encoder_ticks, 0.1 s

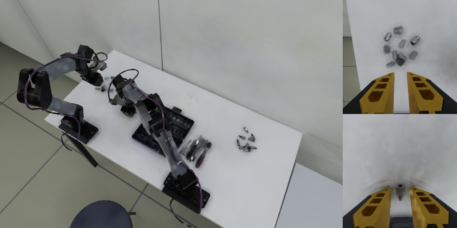R joints 65 137 110 -56 2 -38, 209 133 14, 8 11 -99, 97 22 10, 31. L joints 16 68 41 -45 5 15, 233 362 86, 32 0 -95, 0 -100 0, 19. Camera -239 -376 1035, 45 27 -85, 51 -86 0
2790,3604,3299,1416,2066,1619,31,2233,2819,2510,1538,2105,2220,19

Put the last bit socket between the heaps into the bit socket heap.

2792,3632,3302,1416,2062,1616,6,2232,2816,2508,1546,2109,2222,18
